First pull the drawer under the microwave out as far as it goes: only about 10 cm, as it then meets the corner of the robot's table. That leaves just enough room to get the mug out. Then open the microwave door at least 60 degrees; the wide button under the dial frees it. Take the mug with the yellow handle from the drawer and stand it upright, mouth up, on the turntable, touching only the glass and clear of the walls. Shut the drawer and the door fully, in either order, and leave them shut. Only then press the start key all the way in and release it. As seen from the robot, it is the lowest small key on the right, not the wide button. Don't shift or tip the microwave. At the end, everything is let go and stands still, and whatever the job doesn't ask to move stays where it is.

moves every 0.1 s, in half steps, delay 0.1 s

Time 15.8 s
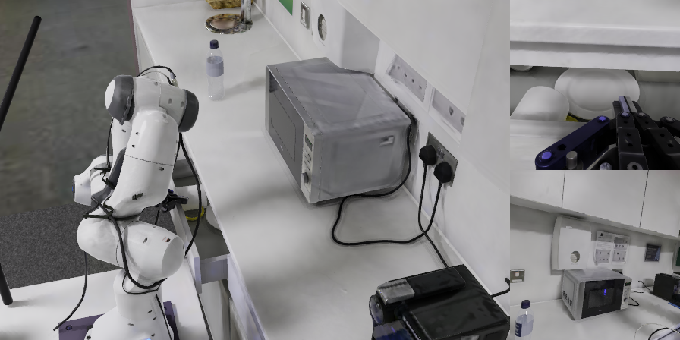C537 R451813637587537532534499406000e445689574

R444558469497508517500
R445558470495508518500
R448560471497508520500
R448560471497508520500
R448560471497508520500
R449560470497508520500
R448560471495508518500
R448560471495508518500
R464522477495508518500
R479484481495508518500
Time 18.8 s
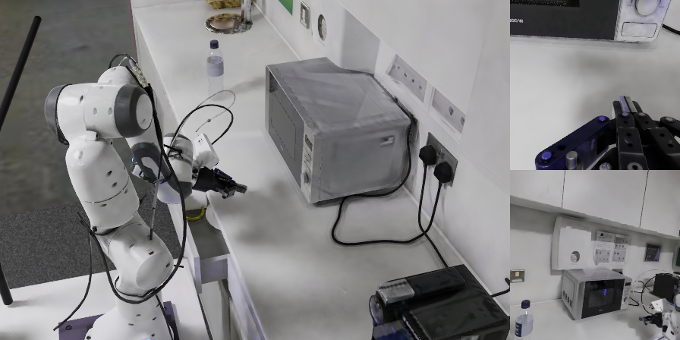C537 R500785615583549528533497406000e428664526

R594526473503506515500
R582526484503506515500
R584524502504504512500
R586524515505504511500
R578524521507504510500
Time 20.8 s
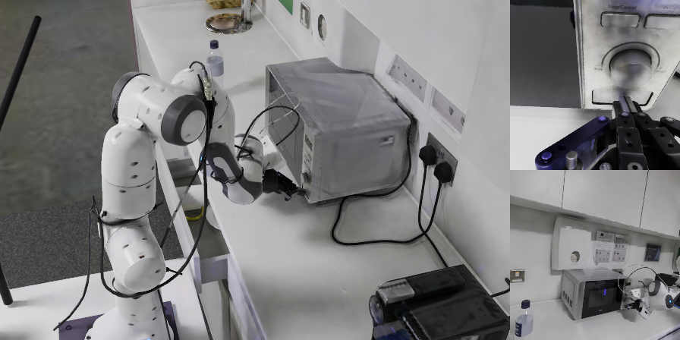C537 R541790617581553526532498405000e455668536

R542508517503502505500
R542508517503502505500
R536508516503502505500
R535508515503502505500
R535508515
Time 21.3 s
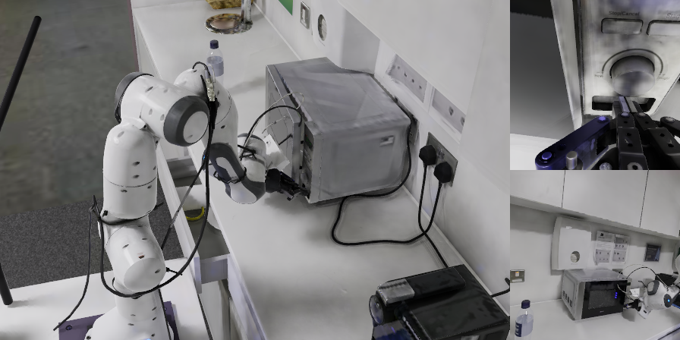C537 R542790618580553526532498405000e456668536

R535508515
R535508515
R535508515
R535508515
R535508515
R506506505
R476504497
R460502492
R438492485506504505500
R426476479509510506500
R431448482516522516514
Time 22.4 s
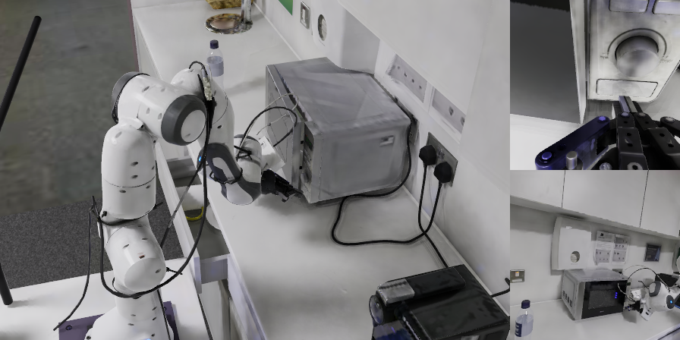C537 R537791617579555527533497406000e454667535

R439428487522532524505
R455412492525536529506
R468406496526538530500
R474408498527538532507
R478414496527538535505
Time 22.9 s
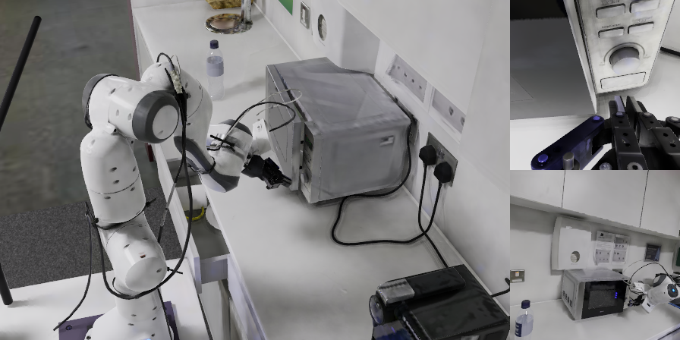C537 R528777617574565518511515402009e440664528

R480418497527538535508
R479420498527538535500
R478422501527538535507
R478422501524538534500
R481422501521540534508
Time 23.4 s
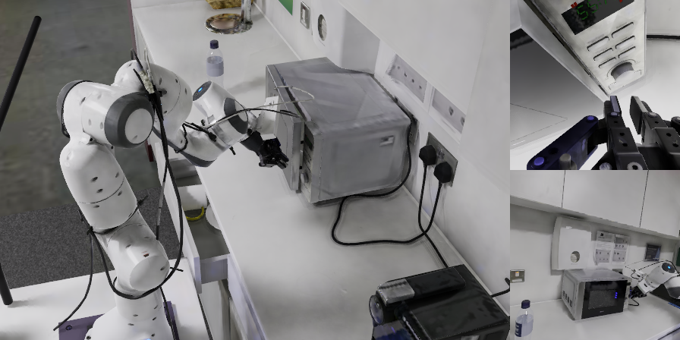C537 R525761618561578515483531406021e430663521

R481422504523540535500
R481424508523540535507
R483426510522540538500
R485430513522538538507
R487434516522538538500
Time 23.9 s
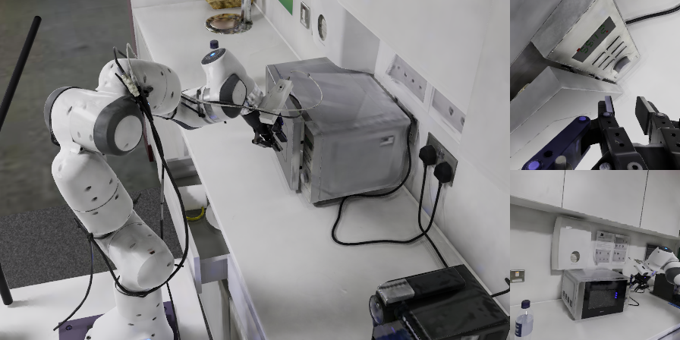C537 R522746619548586514455538419029e426663516

R492442520522538541507
R496448525522538541500
R503456532522540541507
R509464540523542543500
R516474547523542543506
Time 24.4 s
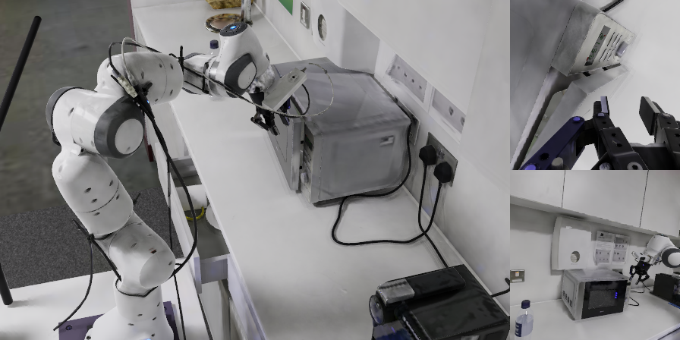C537 R523735621533593519431537438040e429663516

R522478553524542544500
R528484556524542544506
R530486557523542543500
R522492545516532533500
R518494543515528531500
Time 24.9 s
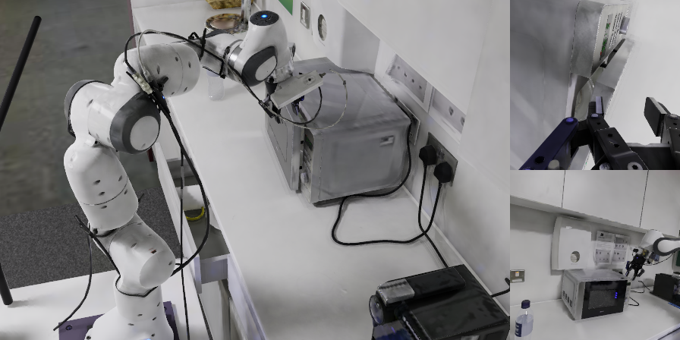C537 R528731627519594527413528460047e436663520

R514494541514526530500
R514492537514526530500
R512494531510522525500
R507502524508516521500
R504510519504512517500
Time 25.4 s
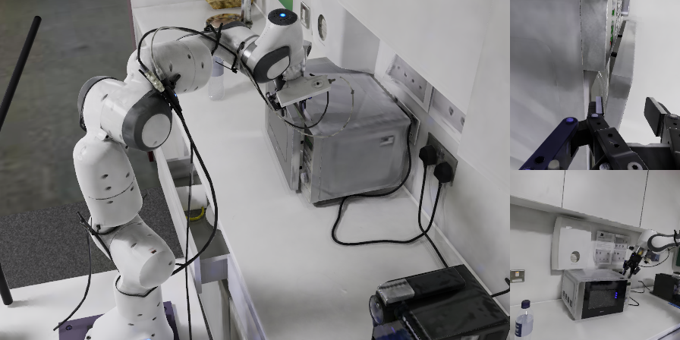C537 R531730632512594532406521473047e440663524

R500516517503510515500
R500518517505508514500
R502516516504508512500
R500512514504508512500
R502506513504506509500
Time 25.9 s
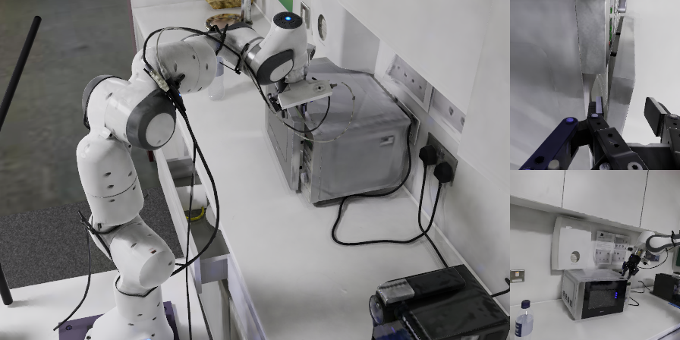C537 R531732632509594532405518475047e442663525

R500504514504506509500
R502502513503506508500
R502502513503506508500
R501502512503506508500
R502502513503506508500
R502502513503506508500
R501502512503506508500
R501502512503506508500
R501502512503506508500
R502502513503506508500
R501502512503506508500
R501500512502504506500
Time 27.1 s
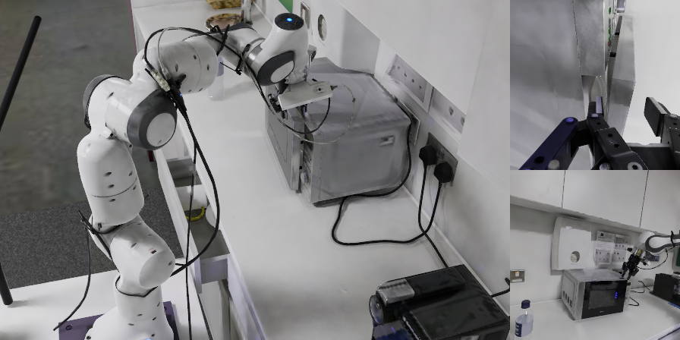C537 R531733632509594533405517476047e442664525

R501500512502504506500
R499500513503504505500
R499500513502504506500
R498500511502504506500
R500500510502504506500
R500500510502504506500
R500500510502502506500
R498500511503502505500
R498500511502502506500
R500500510
R500500510
R500500510
R500500510
R500500510
R499500508
R497500507
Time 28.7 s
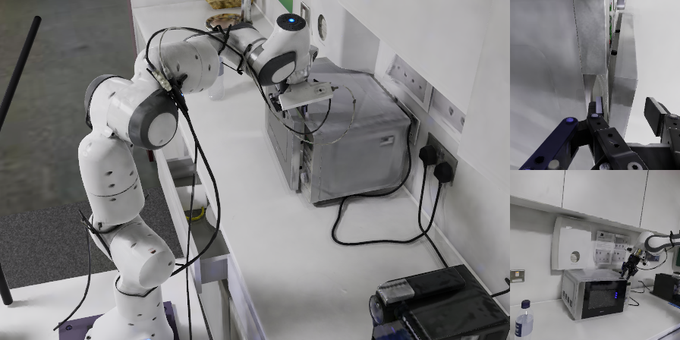C537 R532733634507594534404516477047e443664526

R498500504
hold
hold
R496498498
R494498499
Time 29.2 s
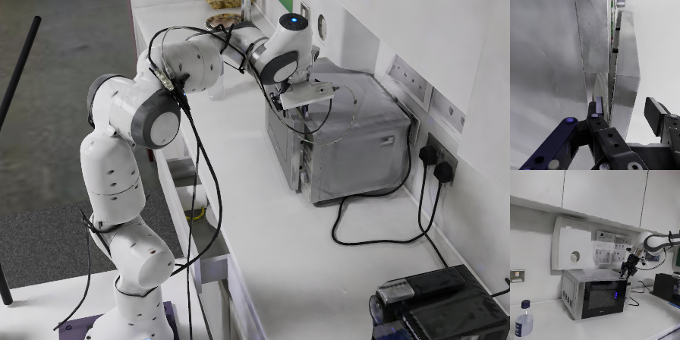C537 R532733634506594534404515477047e444664527

R496498498
R496516498
R496532498
R493544497500502500500
R489552495502504499500
R463538492503514500500
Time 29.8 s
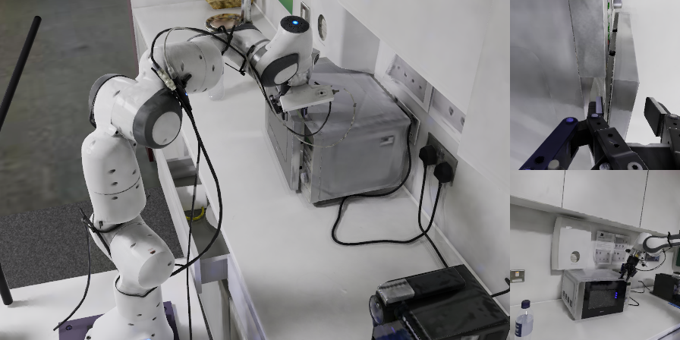C537 R531737634505594533403513477047e444664527

R436522486505524504500
R411508485506532505500
R396498481506534505500
R389496478506536505500
R387498482508536504500
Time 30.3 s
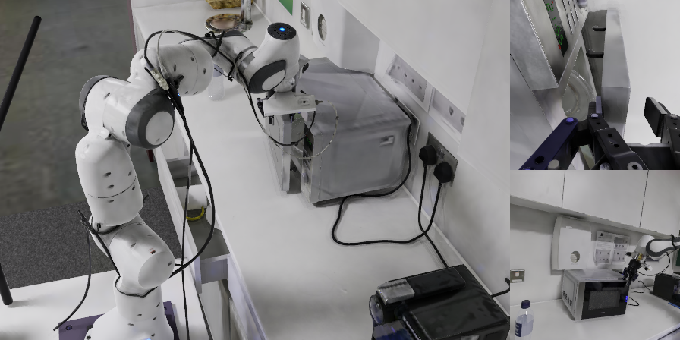C537 R519740635504595532400506494047e438663524

R388500486508538504500
R393502487508536504500
R395504493506536505500
R397504497507538507500
R402506500507536507500
